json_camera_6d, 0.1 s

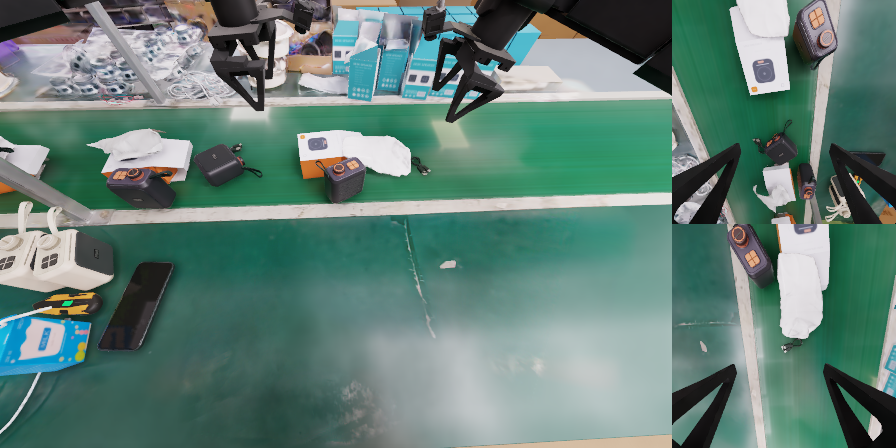R 202 -231 394, -25 49 84, 0 -86 51, 99. L -129 -241 375, 7 50 86, 1 86 -50, 99. Base. Camera 425, 0 -50 -87
{"right": {"position": [0.202, -0.231, 0.394], "rotation": [-0.969, -0.125, -0.215, -0.001, -0.862, 0.506], "gripper": 0.099}, "left": {"position": [-0.129, -0.241, 0.375], "rotation": [0.998, -0.041, -0.051, 0.010, 0.864, -0.504], "gripper": 0.099}, "base": [0.000, 0.000, 0.000]}

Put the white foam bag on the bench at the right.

{"right": {"position": [0.202, -0.231, 0.394], "rotation": [-0.968, -0.126, -0.216, -0.001, -0.862, 0.507], "gripper": 0.097}, "left": {"position": [-0.129, -0.241, 0.375], "rotation": [0.998, -0.041, -0.051, 0.010, 0.864, -0.503], "gripper": 0.099}, "base": [0.000, 0.000, 0.000]}
